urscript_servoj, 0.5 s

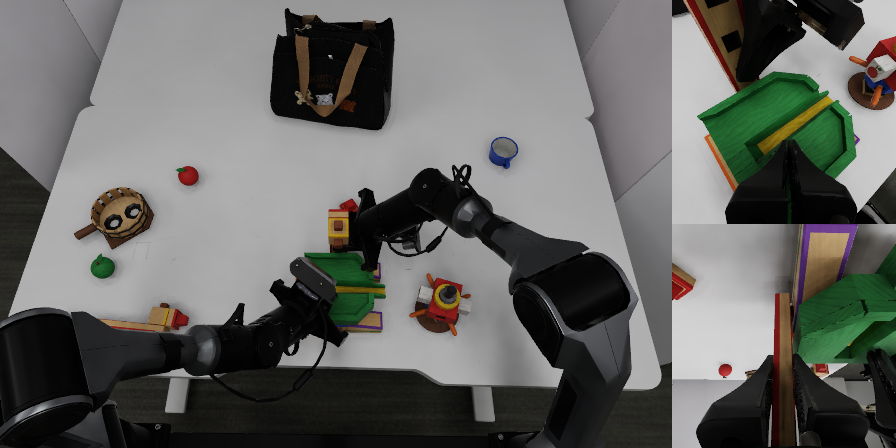R joints 22 115 -75 49 48 80, 335 -10 95, -1 63 -78, -100 -3 -1, 16. L joints -62 96 -36 -63 -20 45, 235 8 82, 53 -44 -72, -62 -79 2, 0. Camera -3 -9 848, 44 1 -90, 3 -100 0
servoj([0.3868, 2.0128, -1.3071, 0.8583, 0.8369, 1.3986]) # right
rq_move(216) # right
servoj([-1.0822, 1.6687, -0.6351, -1.0928, -0.3406, 0.7855]) # left
rq_move(255) # left

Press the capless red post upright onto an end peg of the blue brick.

servoj([0.4060, 2.0133, -1.2704, 0.8674, 0.9144, 1.4011]) # right
rq_move(255) # right
servoj([-1.0740, 1.7099, -0.6039, -1.0863, -0.3292, 0.7812]) # left
